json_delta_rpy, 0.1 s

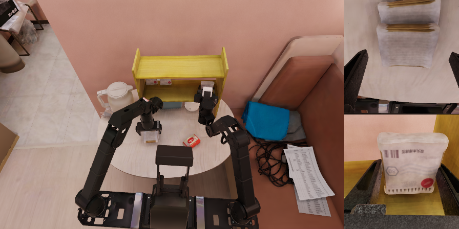R 537 -180 213, 99 -11 2, -11 -99 1, 63. L 347 107 62, 1 -1 -100, 12 -99 1, 99. Camera -182 -47 1010, 57 4 -82, 4 -100 -2

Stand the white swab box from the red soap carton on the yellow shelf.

{"right": {"position": {"x": 8.9, "y": -1.3, "z": -0.5}, "grip": 0.22}, "left": {"position": {"x": -0.1, "y": 0.1, "z": -3.0}, "rotation": {"roll": 0.0, "pitch": 0.1, "yaw": -0.4}, "grip": 1.00}}
